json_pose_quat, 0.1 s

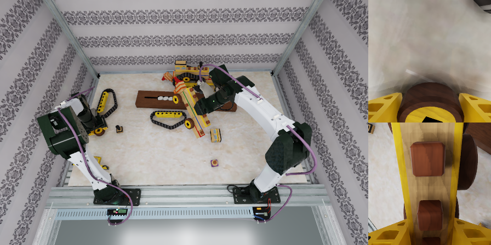R 330 -62 195, 14 55 -82, 58 -72 -38, 31. L 331 463 12, 1 0 -100, 46 -89 0, 51. Camera -102 2 848, 49 1 -87, -1 -100 -1
{"right": {"position": [0.330, -0.062, 0.195], "rotation": [0.255, -0.915, -0.274, -0.152], "gripper": 0.031}, "left": {"position": [0.331, 0.463, 0.012], "rotation": [0.001, -0.972, -0.235, -0.004], "gripper": 0.051}}

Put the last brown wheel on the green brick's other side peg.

{"right": {"position": [0.331, -0.062, 0.195], "rotation": [0.255, -0.915, -0.274, -0.151], "gripper": 0.000}, "left": {"position": [0.328, 0.458, 0.037], "rotation": [0.002, -0.974, -0.227, 0.000], "gripper": 0.011}}
